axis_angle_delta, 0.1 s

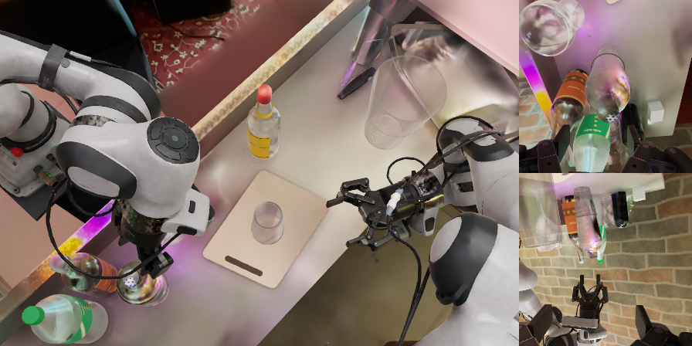R 248 -229 217, -87 48 9, -47 -87 16, 90. L -56 9 316, -41 8 -91, -20 -98 1, 66. Camera -26 -257 1213, 25 21 -95, 64 -77 0

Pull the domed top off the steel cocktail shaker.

right position: 0.1 0.1 0.2; rotation: -0.15 0.99 -0.05 0.4
left position: -0.6 -1.1 -0.1; rotation: 0.66 -0.05 0.75 1.3; gripper: 6.6
